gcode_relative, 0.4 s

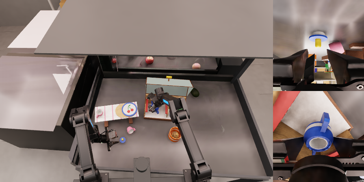R 539 -112 88, 24 20 -95, -61 79 1, 70. L 296 190 58, 15 -75 -64, 98 20 0, 37. Camera -84 30 1219, 57 0 -82, -3 -100 -2

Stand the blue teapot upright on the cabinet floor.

T1 G91 G1 X0.5 Y0.0 Z-9.2 A-0.1 B0.3 C0.0 S56.6
T2 G91 G1 X0.0 Y0.0 Z0.0 A0.0 B0.0 C0.0 S36.7
